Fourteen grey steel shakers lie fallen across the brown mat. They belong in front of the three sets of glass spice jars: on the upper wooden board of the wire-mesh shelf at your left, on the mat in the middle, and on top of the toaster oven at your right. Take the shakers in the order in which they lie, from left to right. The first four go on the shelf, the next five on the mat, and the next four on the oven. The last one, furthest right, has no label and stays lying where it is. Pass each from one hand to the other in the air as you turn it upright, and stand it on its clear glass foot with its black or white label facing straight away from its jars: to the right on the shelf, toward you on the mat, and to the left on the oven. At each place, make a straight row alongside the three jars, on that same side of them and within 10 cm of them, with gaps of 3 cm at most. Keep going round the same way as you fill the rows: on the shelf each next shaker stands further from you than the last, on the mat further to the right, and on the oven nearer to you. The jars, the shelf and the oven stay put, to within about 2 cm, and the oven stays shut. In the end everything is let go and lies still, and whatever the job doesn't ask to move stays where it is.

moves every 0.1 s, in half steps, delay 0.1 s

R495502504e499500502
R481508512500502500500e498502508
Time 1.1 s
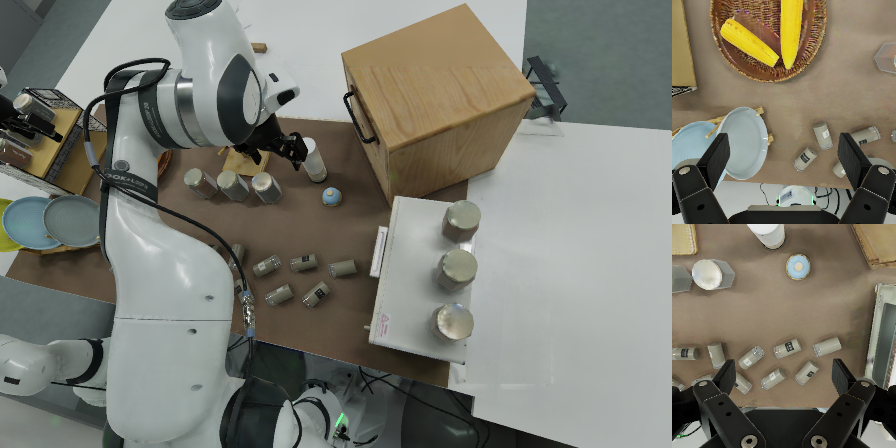C567 R442642341495600498597504475088e440600227 L273643381494600506598507481087e258599261

R457516525500506500500e496506519
R427526543502510501500e490512532
R396536559503514499500e485518545
R367546569503518499500e477524556
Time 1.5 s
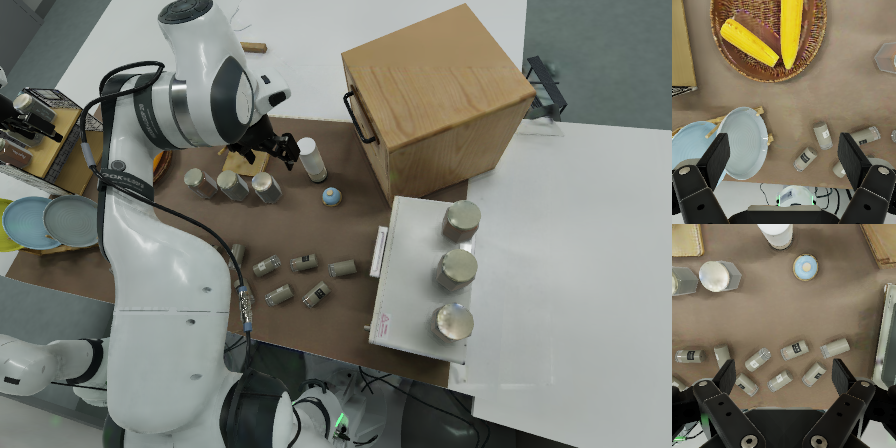C567 R435645343495600498596505473088e439600229 L273643381494600506598507481087e258599261

R341556574503520499500e470530568
R319564575503524499500e460538574
R297574573503526499500e447544580
R274582564503528499500e434552582
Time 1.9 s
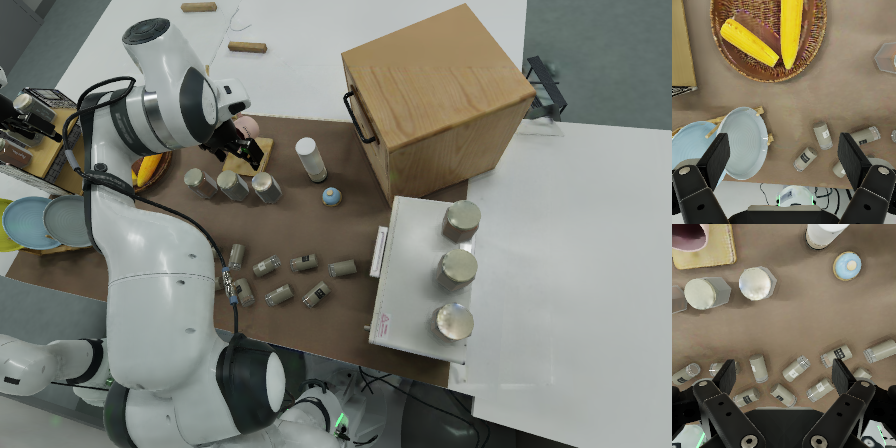C567 R405655353493600500593507464088e433605238 L273643381494600506598507481087e258599261

R255592550503528499500e420558578
R238600531504530498500e407564572
R226606509504532498500e394570562
R311572507504524498500e422554544
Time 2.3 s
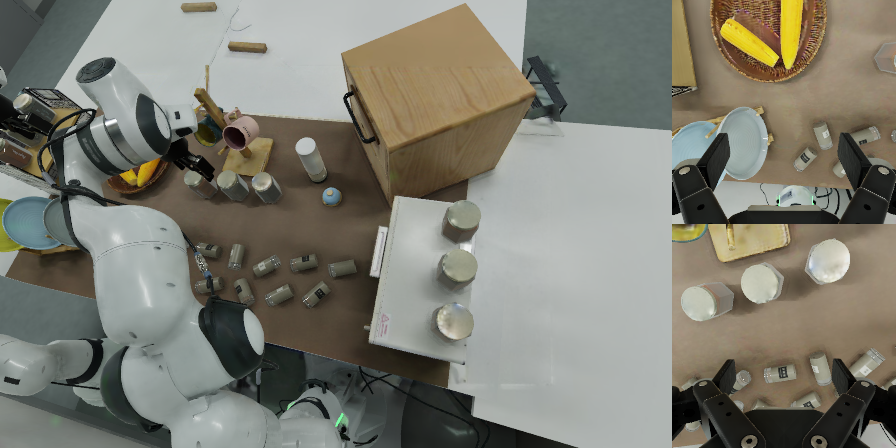C567 R370669356491600501588508454088e423611246 L273643381494600506598507481087e258599261

R309574492504524500500e415556535
R300578475504526500500e409560527
R265594449503528502500e394570517
R240610420504528500500e380578509
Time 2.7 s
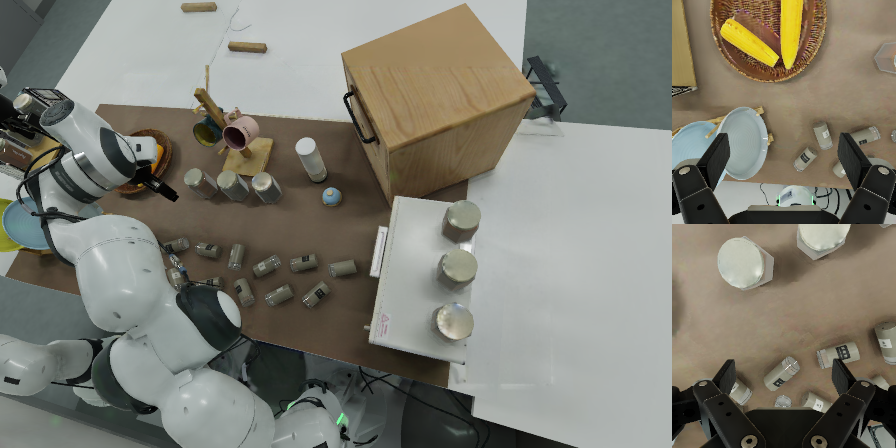C567 R337682351490600502583509444088e410618250 L273643381494600506598507481087e258599261

R315582442505520499500e408562505
R327582435505520499500e410564497
R338576428504522500500e415564490
R330580411503524502500e413566482
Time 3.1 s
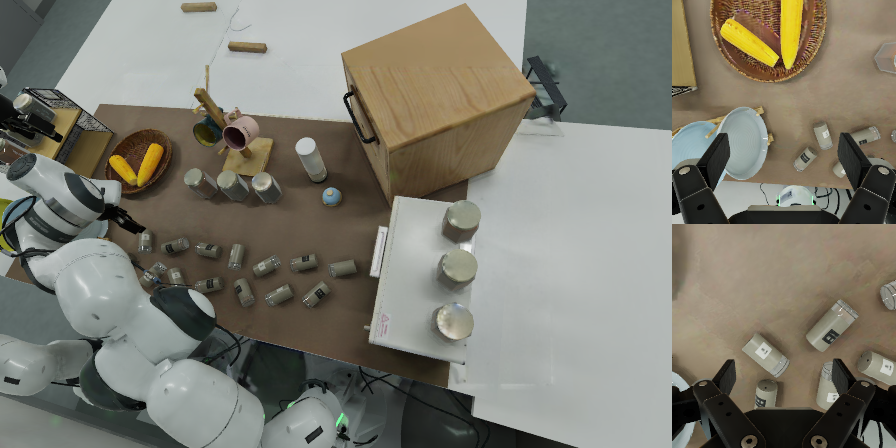C567 R300699334490599503576510436088e394628249 L273643381494600506598507481087e258599261

R329586396503522502500e411568474
R345582397506518501500e417566471
R373570412506516501500e430558472
R409550438506514501500e448546478
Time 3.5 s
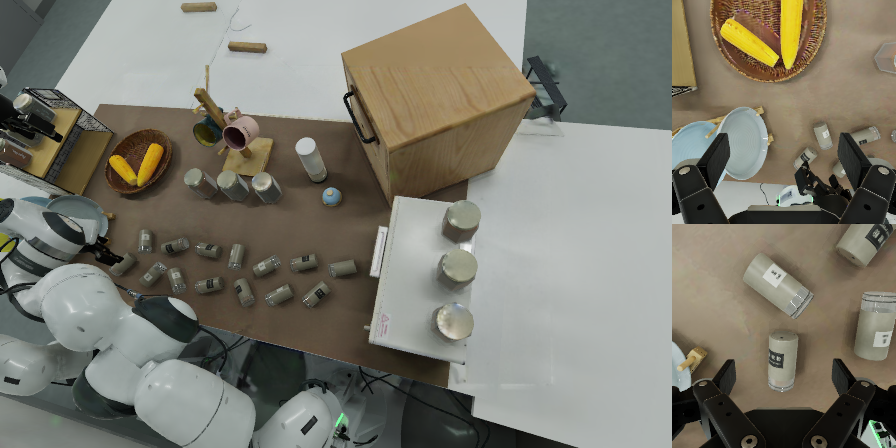C567 R278711317489599503571510431088e384635246 L273643381494600506598507481087e258599261

R444528469504512500500e466534486
R473510498504510500500e481524496
R491498515504506500500
R498494520504506500500
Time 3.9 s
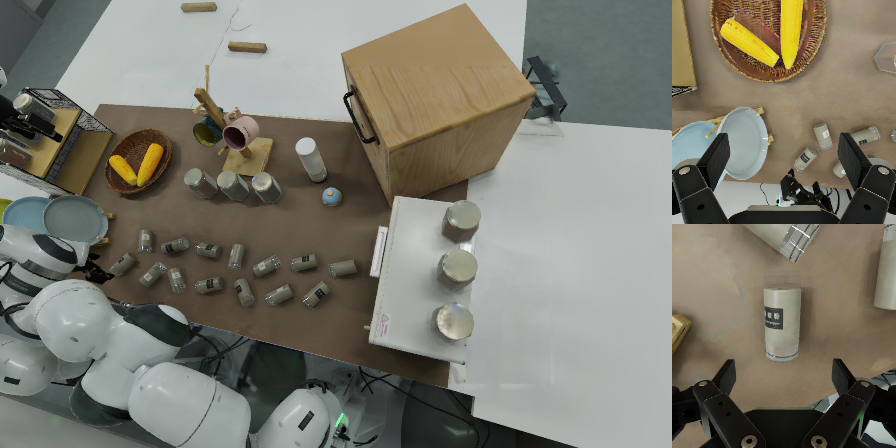C567 R269716309488599504568511428088e379639243 L273643381494600506598507481087e258599261

R499494518
R499496513
R499498513
R500500512
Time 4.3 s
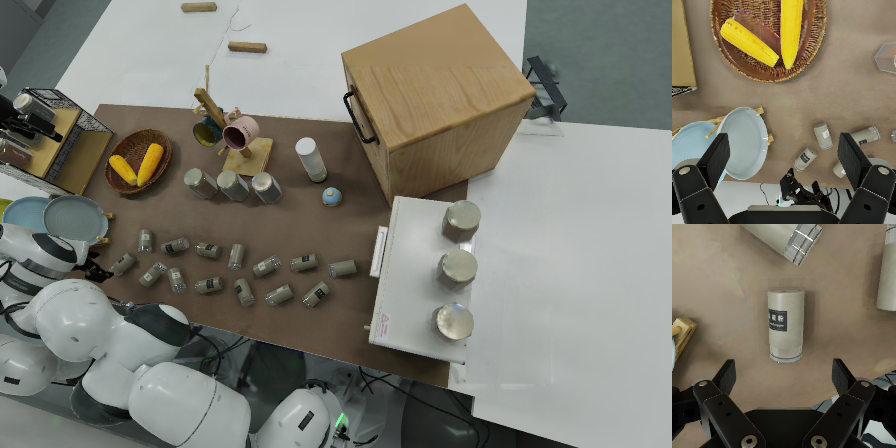C567 R269716310488599505568512427088e378639243 L273643381494600506598507481087e258599261

R500500507
hold
hold
hold
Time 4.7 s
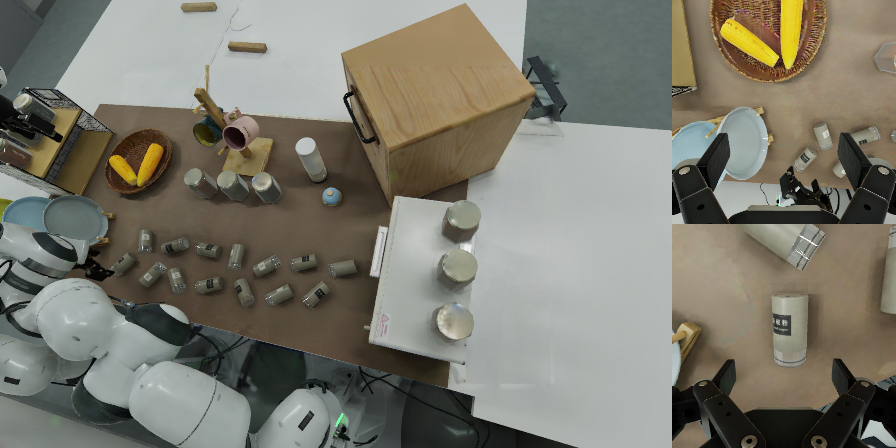C567 R269716311488599506567513427088e378640243 L273643381494600506598507481087e258599261

hold
hold
R502524501501500498480 L500504493499500497480
R501546505499500497480 L499510486498500496480
R499562506500500500480 L500514477495502490480
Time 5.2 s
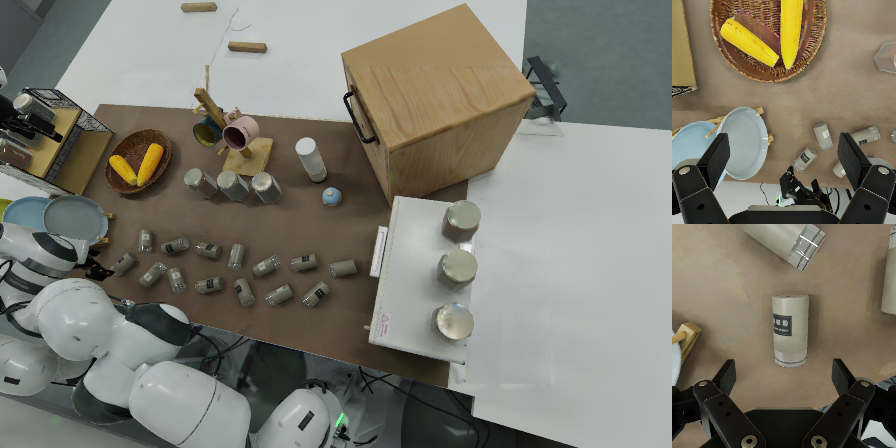C567 R269717311489599506567512427073e378641244 L273644381494600506598507481072e258599261

R496570507500500500495 L502518471493504484500
R493562508 L500518465489506475500
R492552505 L499516460488508469500
R493534503 L496514456486510466500
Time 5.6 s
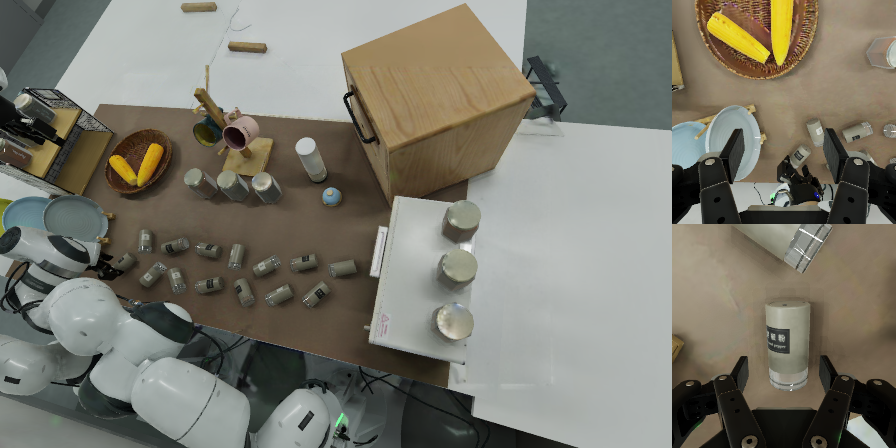C567 R269728312490599506567511426068e377644245 L274647379503600502598498480067e257599261

R493520503 L497512454485510463500
R493510503502500501460 L502512454485510463500
R495502504502500501460 L505512454486510461500
R495500504502500501460 L506512455486512461500
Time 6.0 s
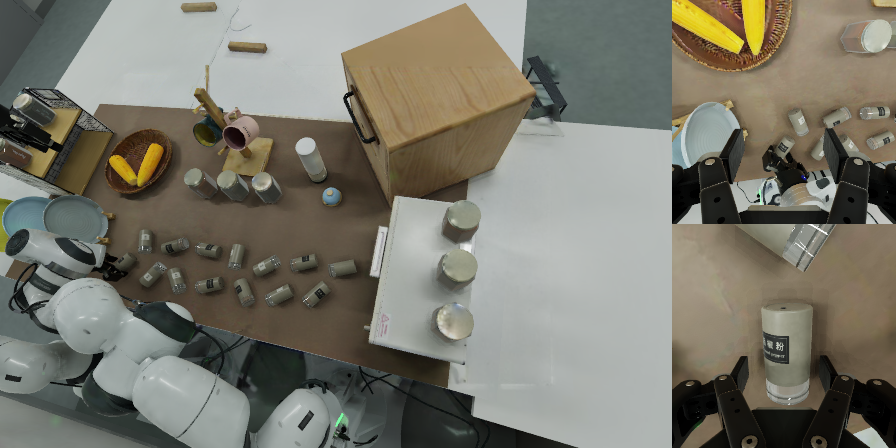C567 R268730312490599506567511427060e376646245 L273649375518598495596481478067e255599261

R496500502502500501460 L508512456486512461500
R502474501502500501460 L509512459486510461500
R504446500502500501460 L511514462487510459500
R509404496502496501460 L513514463487510459500
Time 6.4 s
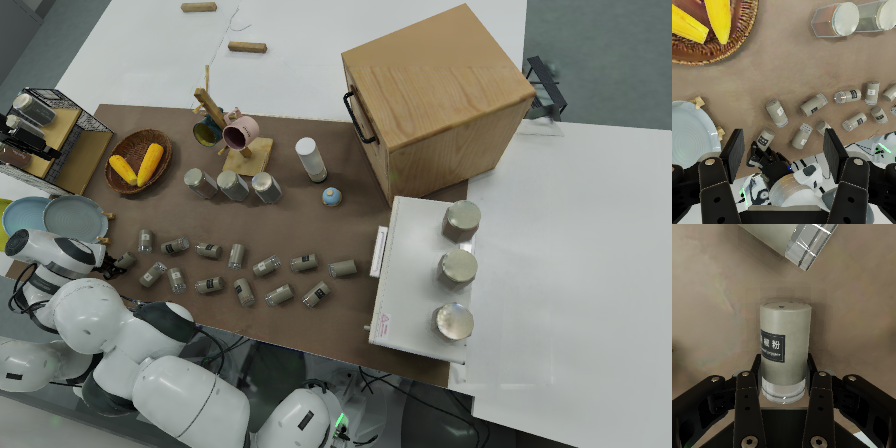C567 R268729313489599506567512427040e376645245 L274651370537592486588460476067e253599261

R518368490502490501490 L515516467487510459500
R531346488504464500490 L516516470487510459500
R539338486508438502490 L518516471489510461500
R554346500512414503490 L518514474489510461500
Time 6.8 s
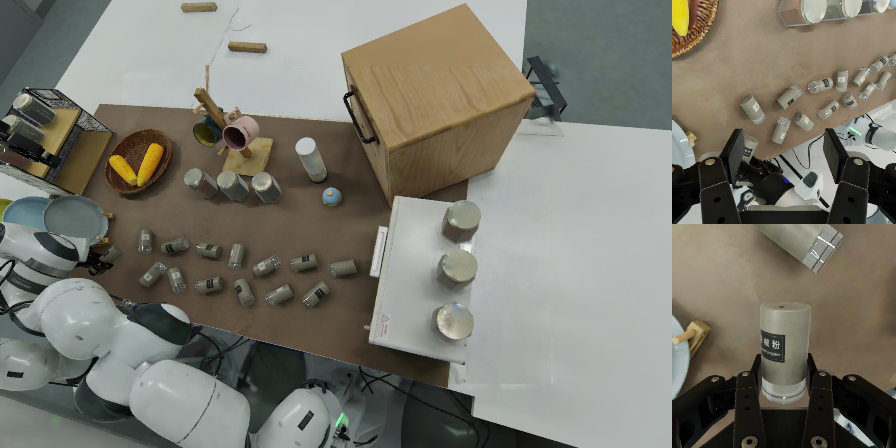C567 R267713314486599509572517432040e378640244 L276653366552583480580445476067e252599262

R566358510515398502490 L519512472490508459500
R583376529519390500490 L520510475488508458500
R591390539522384499490 L520510475488508458500
R597406552526384499490 L522510476490508459500
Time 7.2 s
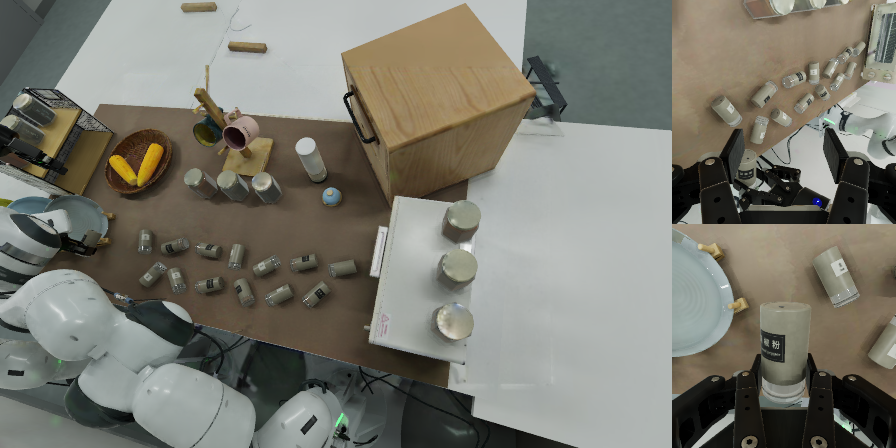C567 R274690321477597511595525480040e387630245 L279656363567569472565427477067e250601265

R597418559528382500490 L522510478490508459500
R595432567529384502490 L524510480492506460500
R590438571533384504490 L524508480492506463500
R586444573535386505490 L524508480494504468500
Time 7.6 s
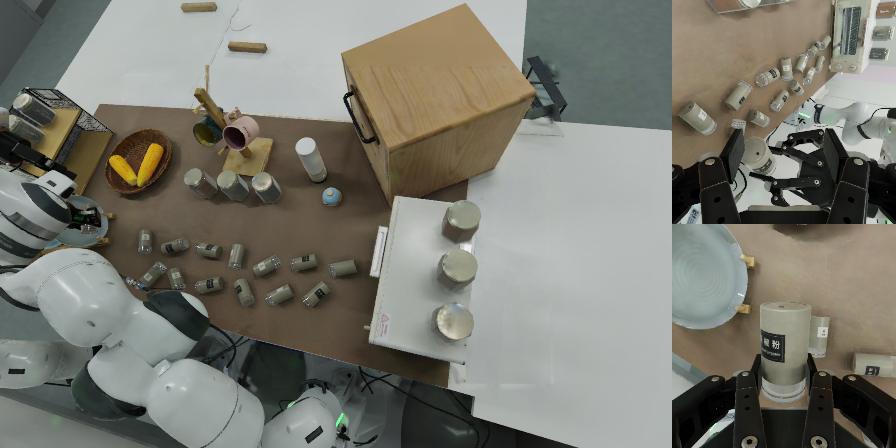C567 R286679333472595512592523531040e396625248 L282658361576555467551417479067e250602269

R581444575536386506490 L524506480495504474500
R569450563532406505490 L526504481495502481500
R556452555525426506490 L529504480498502485500
R527462526515452507490 L540510477499502490500
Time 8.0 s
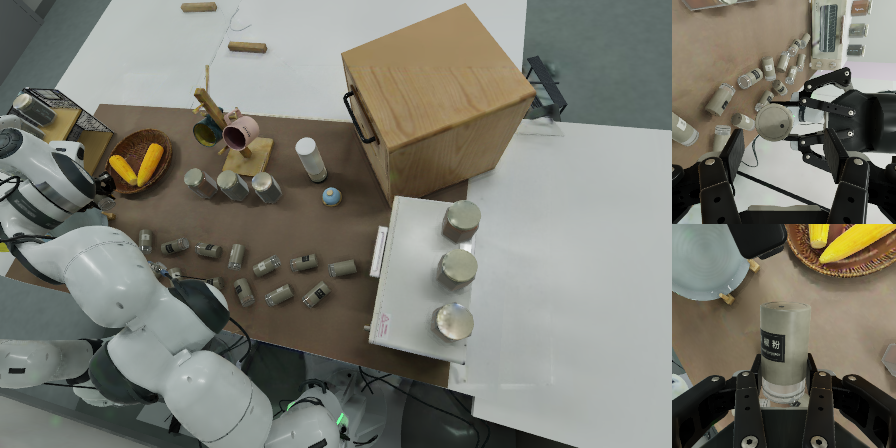C567 R300673348466593513566514574040e404624253 L285660359582546464542411481067e249602271

R505472503506470506490 L553516471500502493500
R489484487501480505490 L561520469
R486488480497486505490 L566522468
R490490482497488505490 L551512475505496499500
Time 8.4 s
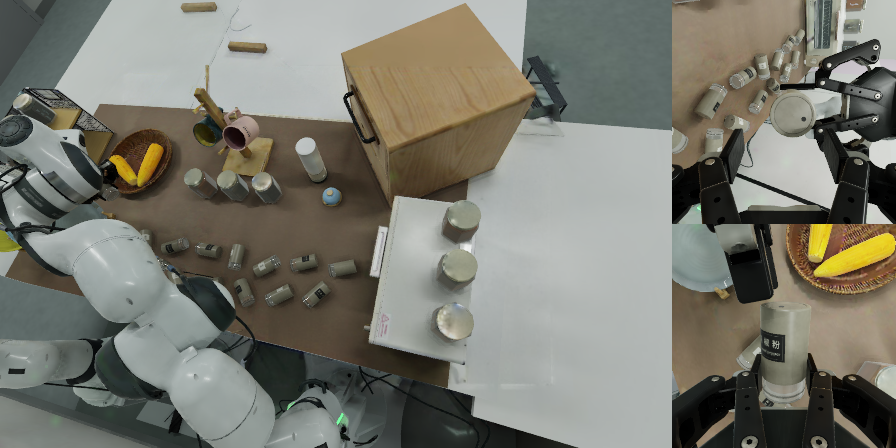C567 R303670352464592514556510582040e406624254 L291663356582542462539409483067e250602271

R492490486497490505490 L531502479505496499500
R496492488498492503490 L517494484505496499500
R500494493 L509492489505496499500
R503496495 L508492491505496499500
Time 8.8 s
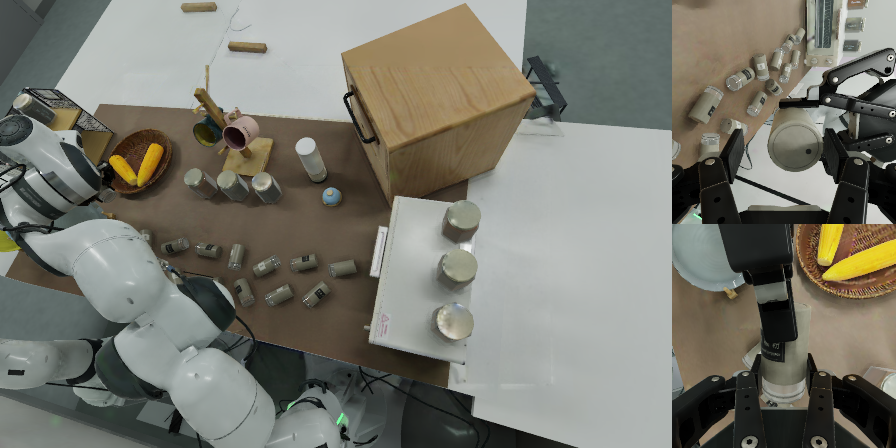C567 R301669350461592512552511584040e406624254 L295665354582543462539409482067e251601268

R504498498 L507494492505496499500
L507494492
L507496492
L507498497
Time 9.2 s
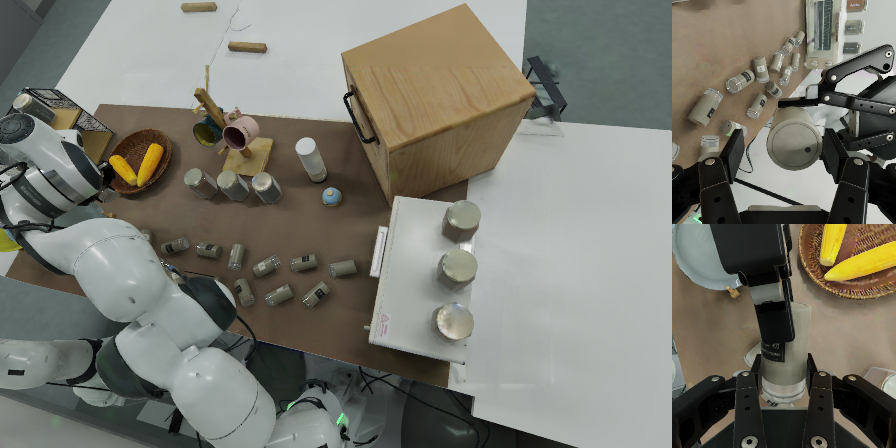C567 R301669350461591511552512585040e407624254 L295665354583543464539410481067e251601266

hold
hold
hold
L498502503
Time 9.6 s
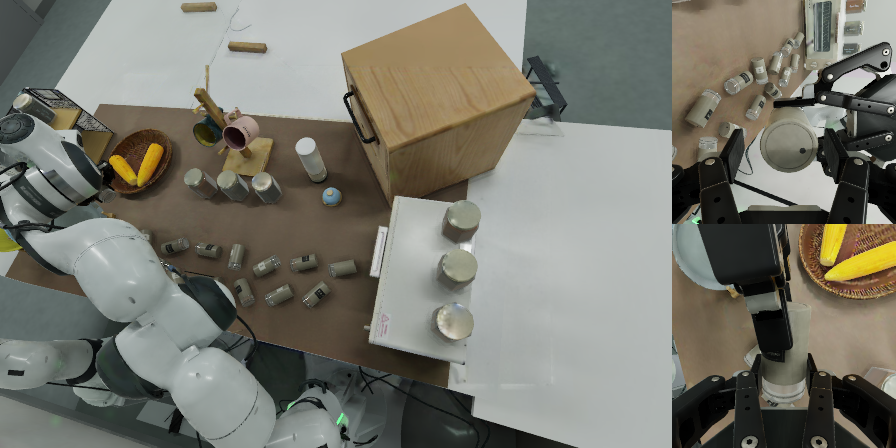C567 R301669350461591511552512585040e407624254 L296664353583543464539410481067e251600265

L498500503
L498500503
L498500503
L498500503
L498500503
L498500503
L498500503
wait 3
L499500502498500499460
L500500500498500499460
L500500500498500499460
L500498500500500500460
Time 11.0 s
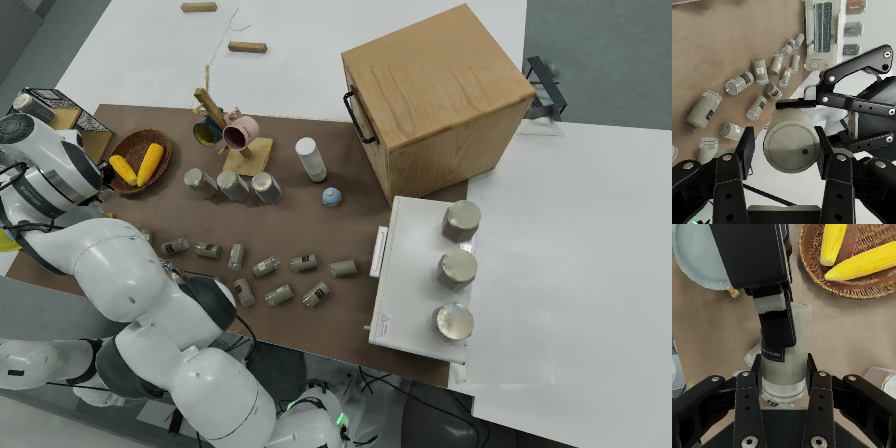C567 R302670350461592511552512585040e407624254 L296664353583542464538409481040e251600265

R499496502 L497504501499500502460
R499496502 L497504501499500502460
R499496502500502500528 L497504501499500502460
R499496502500502500528
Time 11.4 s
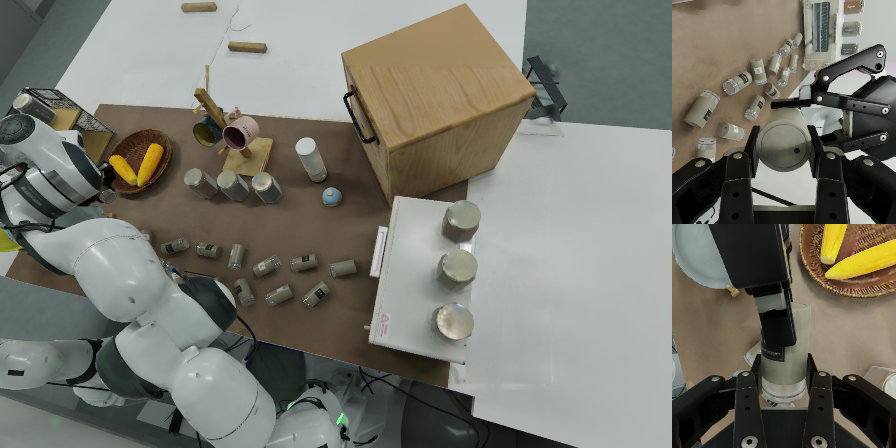C567 R302670350461592511552512585040e407624254 L296664353583542464538409481040e251601266

R508474498500502500528 L477492514
R518452494500500500523 L457480528
R514462473498502499510 L418472553500498512490
R508480456497506498500 L386468572498496520490
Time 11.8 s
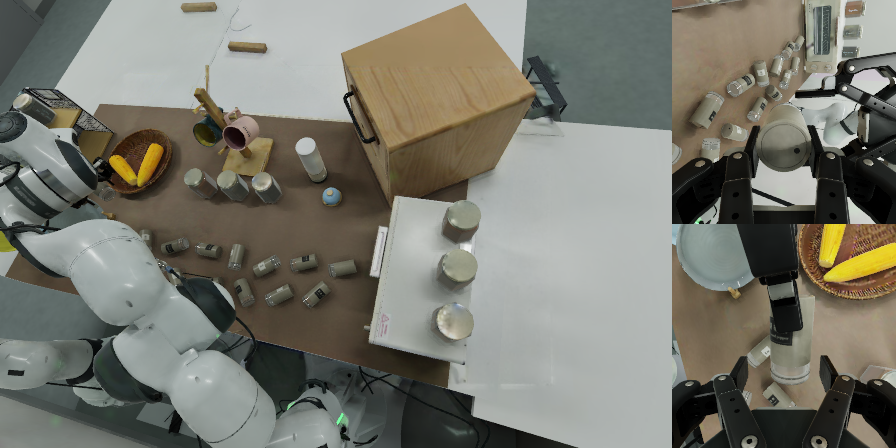C567 R302665349461591512552511585068e407622253 L293664356583543466539410481040e251601268

R493518442490516497500 L361476586494486541490
R484550434488522493500 L351486595493478559490
R474572435488530493500 L352494597491470572490
R465580442489536491500 L355496600493464577490
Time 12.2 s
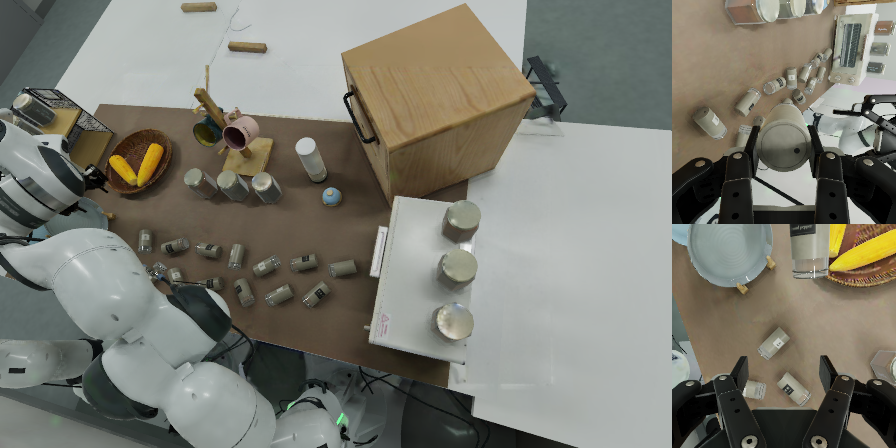C567 R300665339465593511560514579068e407618248 L270663370573562473561422487040e248605275

R469586451490540489500 L357500605497456578490
R473588460493542489500 L354502606503452577490
R474590470495542490500 L352506602507448574490
R477592477496542488500 L350506596509446573490
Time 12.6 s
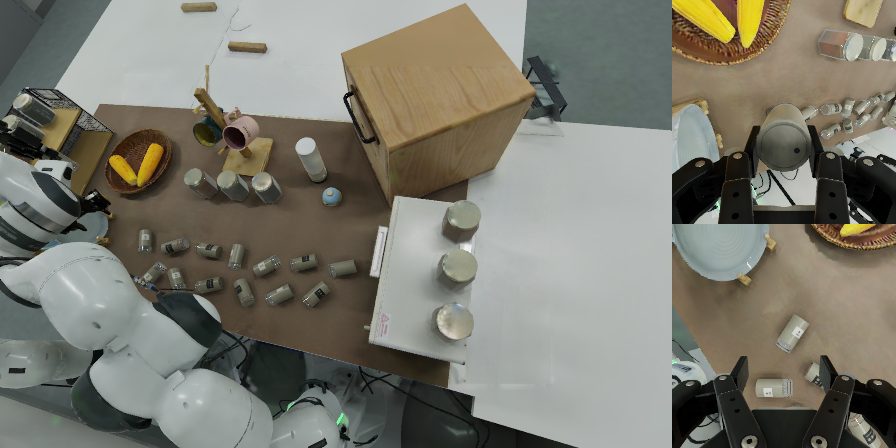C567 R296675331471595510573516566068e405617245 L250664383552584486585448502040e248607279

R479596485497542489500 L348508588513442571490
R476600490496542491500 L345506579518440567490
R474606501498542492500 L340508564523442563490
R474610508498542492500 L336510550526444558490
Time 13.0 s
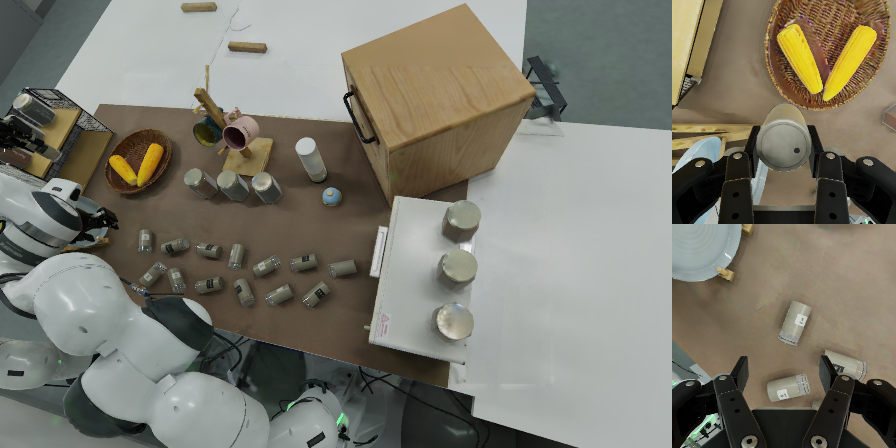C567 R294686326479597512587513548068e401618244 L226666397518598503595482526040e249608281

R475614518498542492500 L344526534521456543490
R475614522498542492500 L353540523517468529490
R474612527500536493500 L396556509511480513490
R471610529501530494500 L432566503506488506490
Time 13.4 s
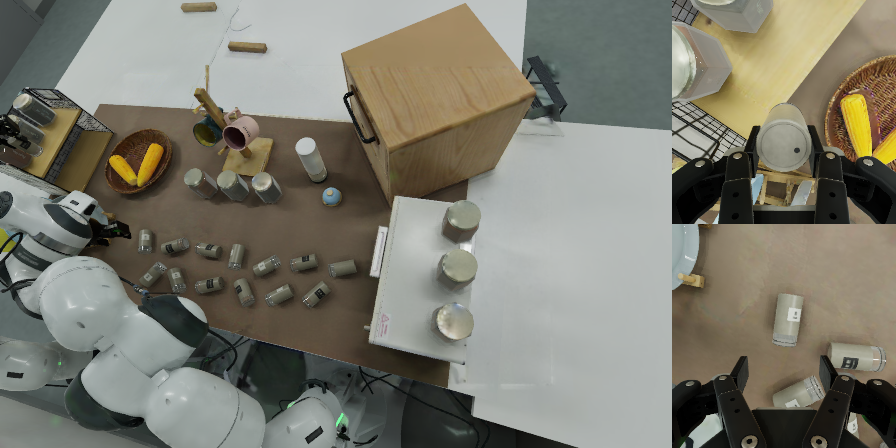C567 R293700326487598513596509528068e397622245 L203669405494599515590499544040e249608282

R470604531502520497500 L469560497503494502490
R468600530503512499500 L490550497
R473574526 L501528494
R475550522 L505512491
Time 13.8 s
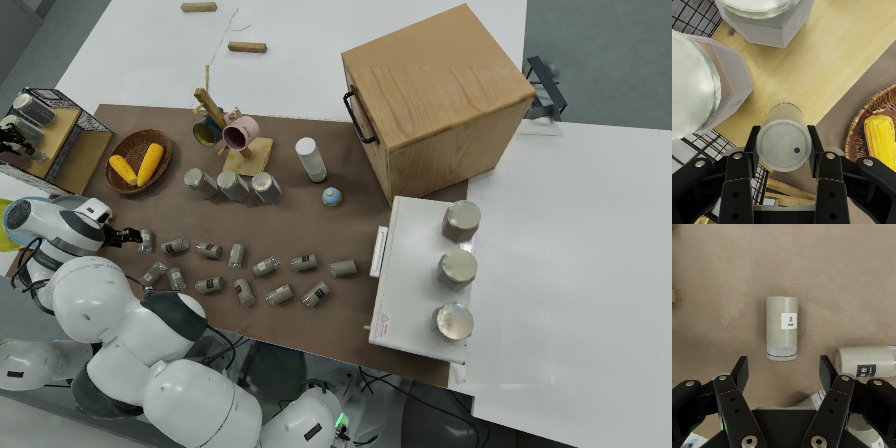C567 R292713328491599513598507517068e392627248 L196679406490598515588502547040e249610284

R478530517 L507500492
R479520515 L508498491
R481518512 L508498491
R481520512 L509498489
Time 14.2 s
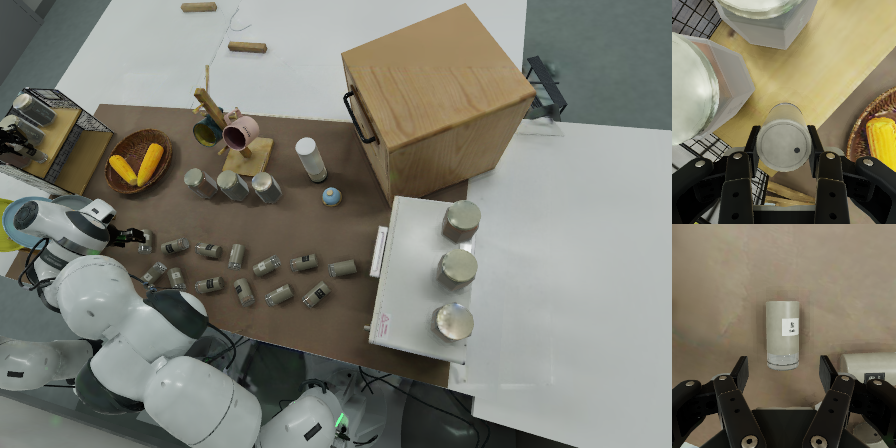C567 R291715329490599514598507516068e391630249 L195680406490598516588502547040e249610284

R485522510 L509498489
R488518509 L509498489
R493512508 L505498491
R497502505 L500498496
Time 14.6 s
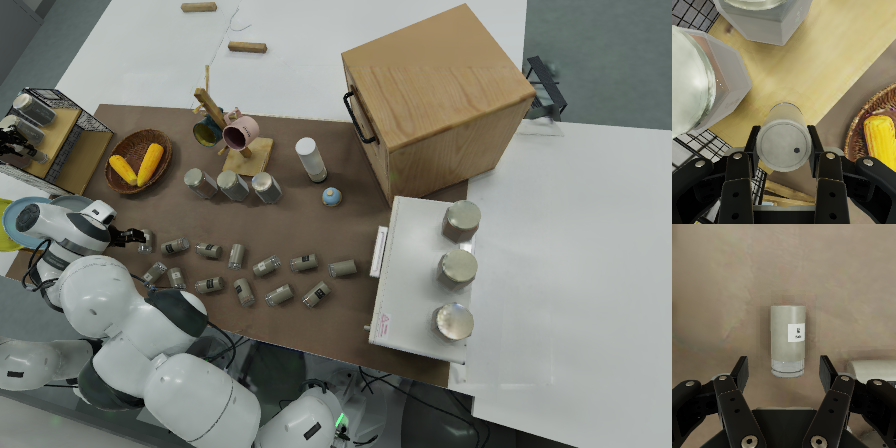C567 R289718330491598515598507516068e390632249 L197680405491598516588500547040e249609283

R501496503
R503494499 L495500501
R504494498 L496500502
R505498496 L496500502
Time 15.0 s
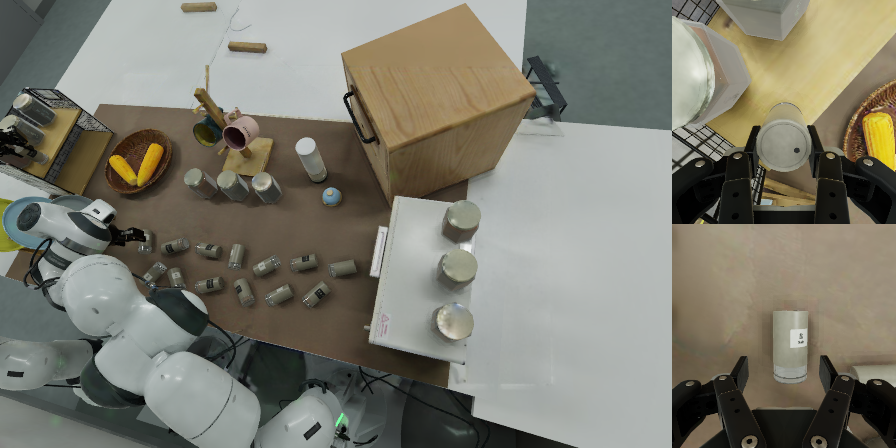C567 R288718331490598515598508516068e389633250 L197680404492598516588500547040e248608282

R506498494 L496500502
R506498494 L496500502
R506498494 L496500502
R506498494 L498500503
R506498494
R506498494
R506498494
R506500494
R505500496
R504500498
hold
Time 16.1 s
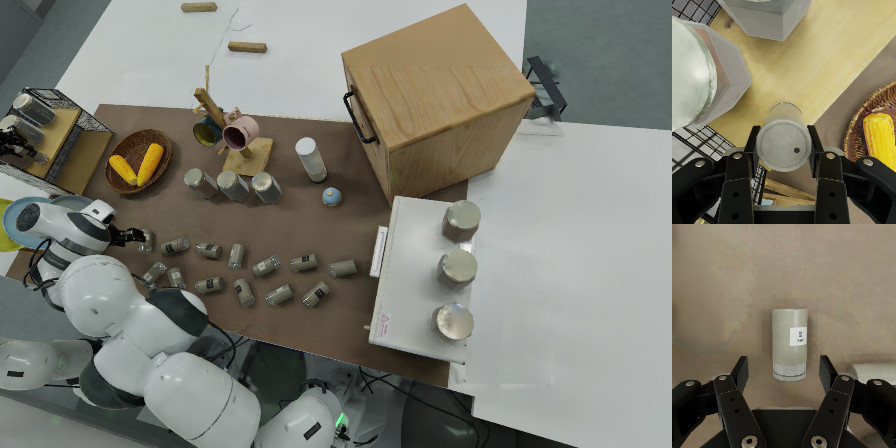C567 R289718330490598515598507516068e390632250 L197680404491598516588500548040e248608282

hold
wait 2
R502522501 L498504503
R503542499 L499510502
R499556502 L499510502500500500514
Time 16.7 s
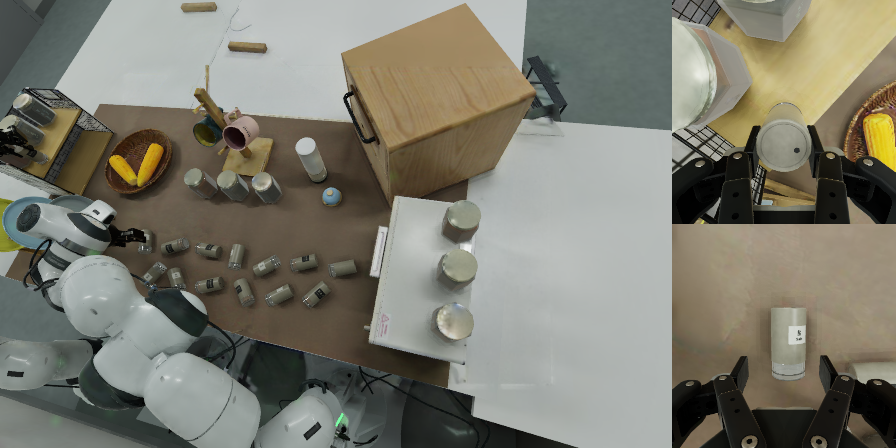C567 R289719330491598515598507516068e390632250 L197680405491598517588500548040e248608282

R492562509 L499510502500500500511
R485558514 L500482500498500499511
R481552516 L500456500498500499509
R481542516 L526422492498500496516
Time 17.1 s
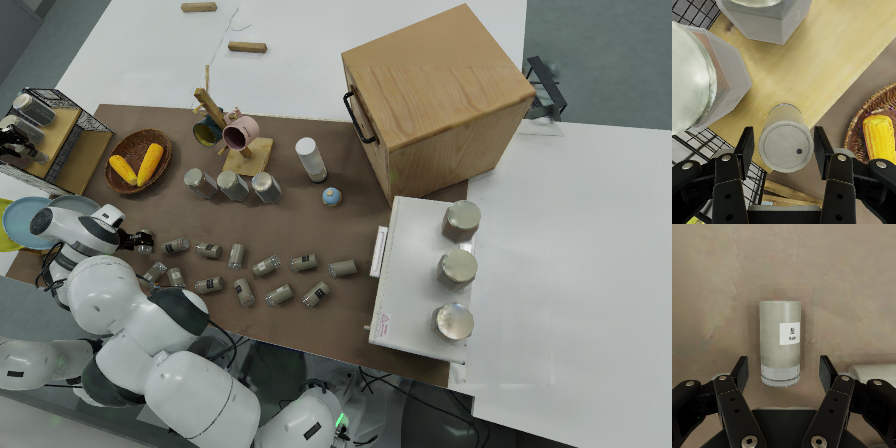C567 R291727329492599513599505516068e389634251 L196678406491598518588500547051e248608282

R481532516 L550400483494500494516
R481520516504500505460 L593412470487504483516
R480514514504500505460 L628432458482506472507
R480510514504500505460 L651458444477510460500
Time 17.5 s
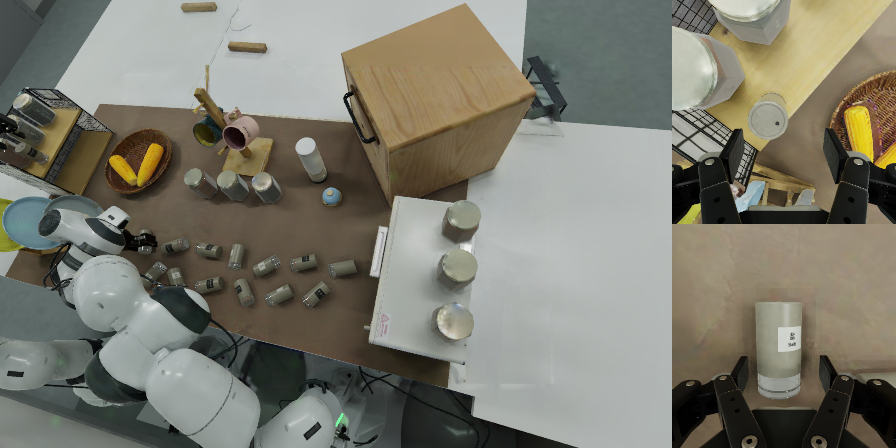C567 R291729329492599513598506516060e389635251 L203666405494599515588498547067e249608282

R480508514504500505460 L661474439475510452500
R485480510505500503460 L658478428474510447500
R487452506503500502460 L652476419473512444500
R493398496506494506460 L645470410474512442500
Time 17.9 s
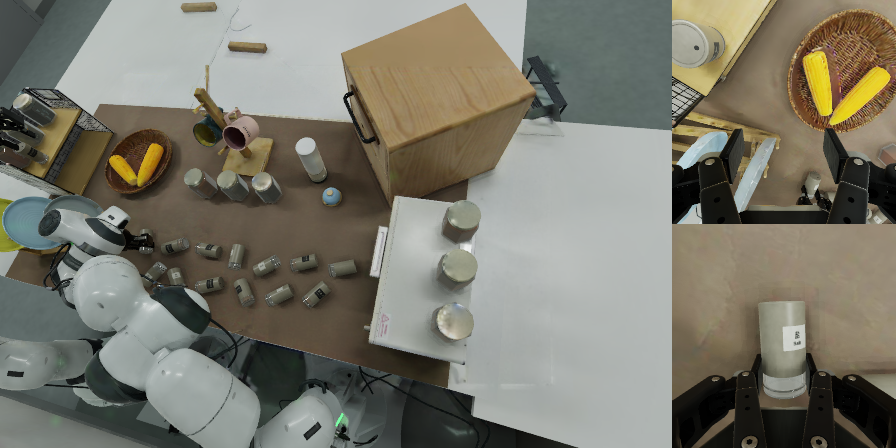C567 R290729330492599514598506517040e389634251 L228662396518598501588483544067e249607280

R499348486505486508490 L642466404476512443500
R510312483512462514490 L639462397476510443500
R526296481516440519490 L641462391477510442500
R543302503523426523490 L641466387475510441500
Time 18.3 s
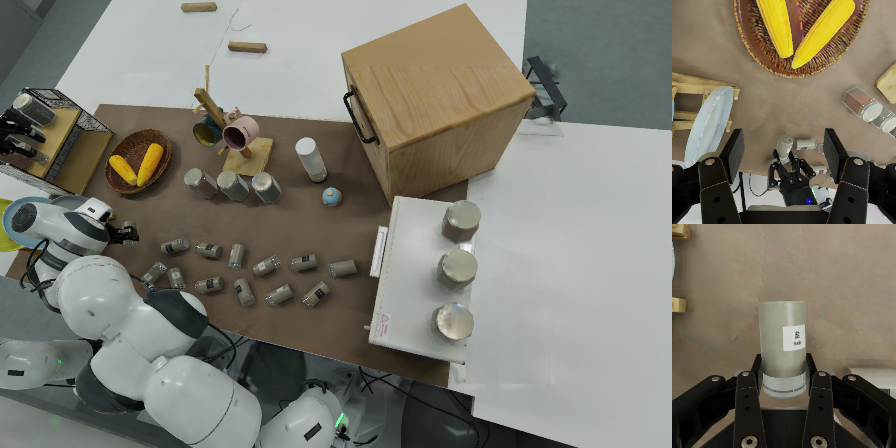C567 R288710331485597519596510526040e393628248 L245659386539591490585468543067e249606279

R553314528529420525490 L643468383476510439500
R561342565536418526490 L643476383476510439500
R561366593541418525490 L644482382478510440500
R549400593538430523490 L644500386482508449500
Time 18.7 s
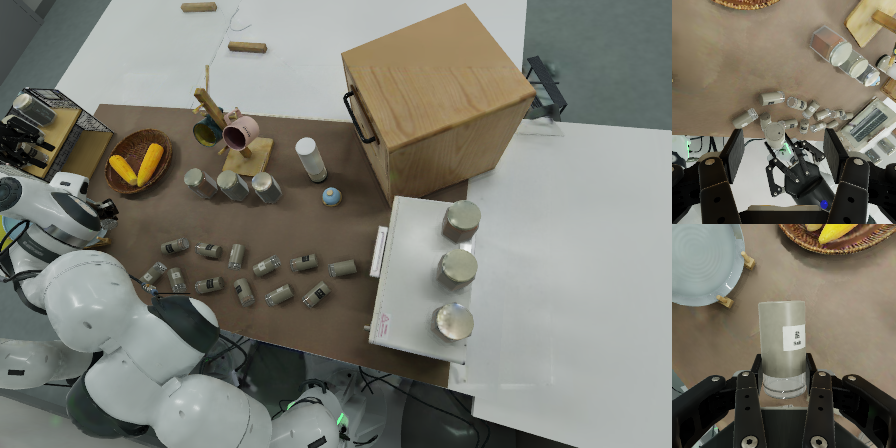C567 R295681338466591524578513561040e406615244 L264655373561576477576452544067e249604274

R534424584535440519490 L645512389485506456500
R512454549524460515490 L635530401491502469500
R493472519514474511490 L624544419496500479500
R482484503506486509490 L603544434501498487500
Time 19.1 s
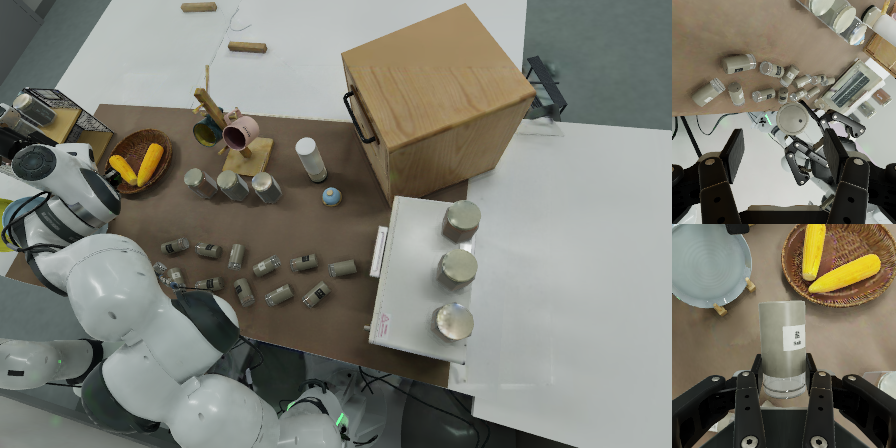C567 R304671350454585527559506581040e414613246 L283659361572562468569444545067e251601268

R478488498504490509490 L583538445503496490500
R481488500502494508490 L553520459503496490500
R485488505502494508490 L532504470503496490500
R491492506500496507490 L517494480503496490500
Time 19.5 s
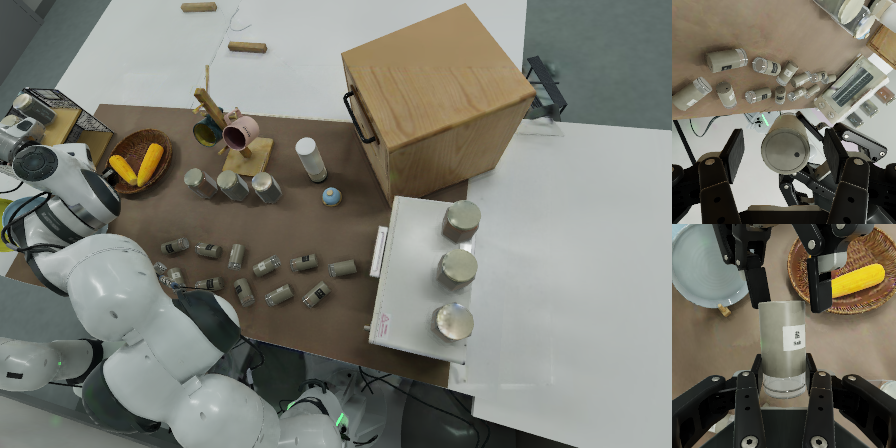C567 R302670349452583526555505583040e415613246 L294666355573560467568443546067e252599262

R496494507 L511490486505496491500
R497496505 L512490488504496493500
R498498503 L512490488504496493500
R496498500 L510492487504498493500
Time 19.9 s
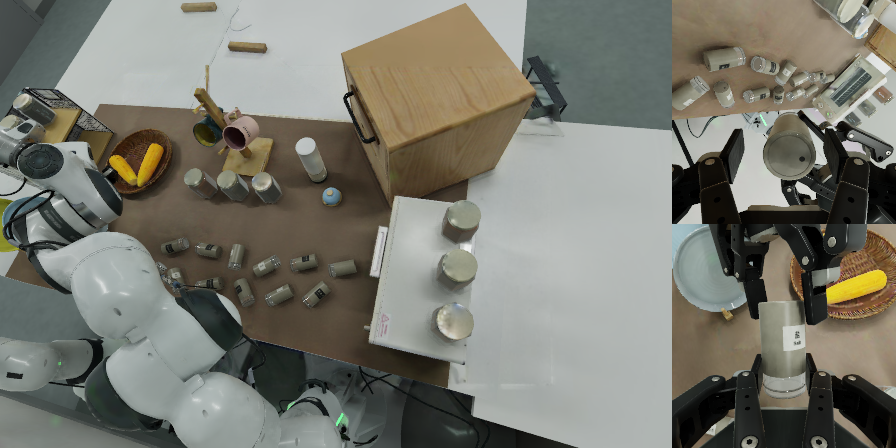C567 R302669350450582526554506584040e415613247 L295665355574559468567442547067e252599260

R496498500 L508494491
R497498501 L503498495
hold
hold
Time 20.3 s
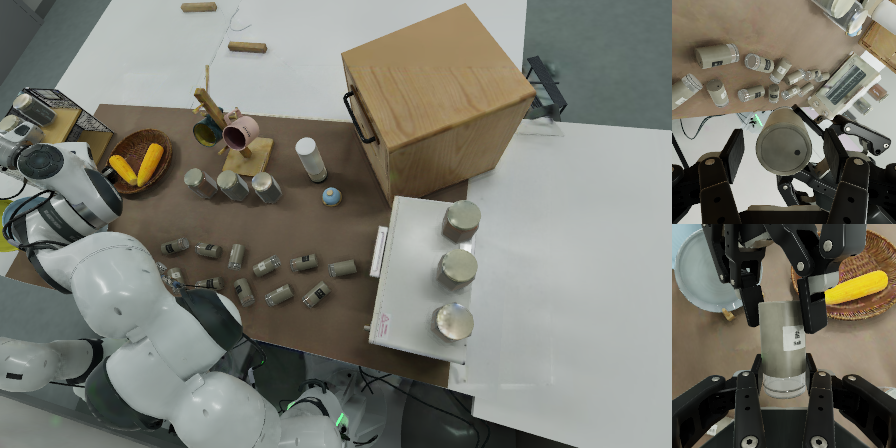C567 R301669350449582526554507584040e415613247 L296664353575558469565440546067e252598258

L500502504
L500500504
L500500504
L500500504
L500500504
L500500504
L500500504
L500500504
L500500504
L500500504
L500500504
hold
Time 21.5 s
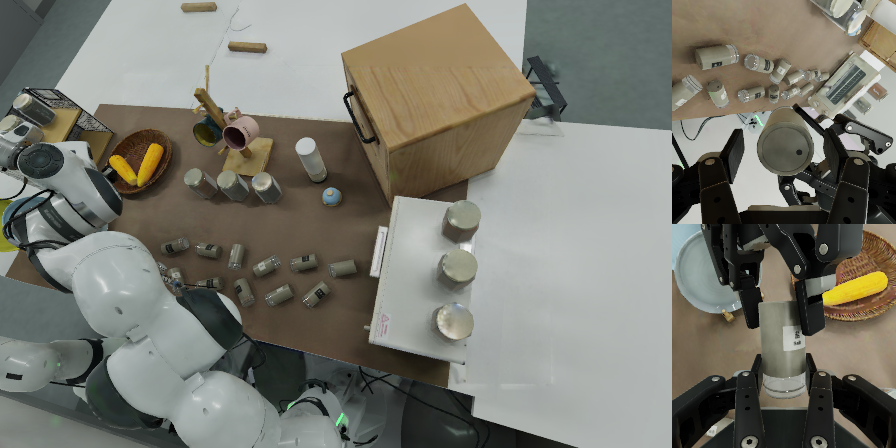C567 R301669350449582526554507584040e415614247 L296664353575558470565439546067e252598258

hold
hold
hold
hold
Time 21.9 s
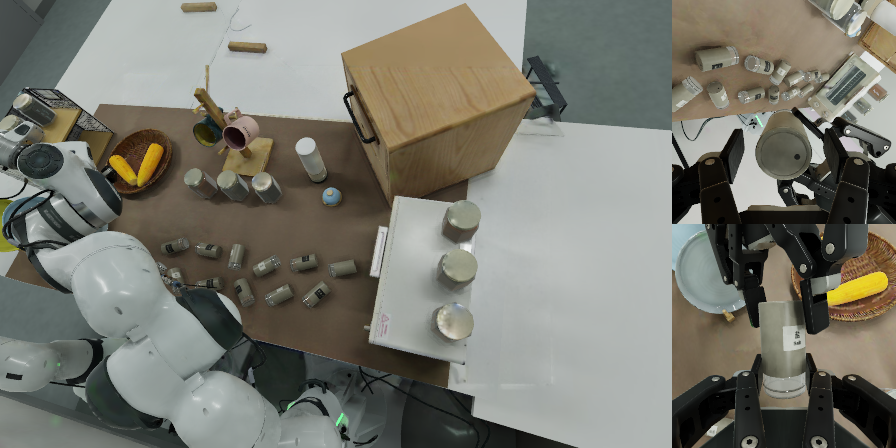C567 R301669350449582526554507584040e415614247 L296665354575558470565440546067e252598258

L500498496
L500498496
L500500496498500499460
L500500496498500499460
L500500496498500499460
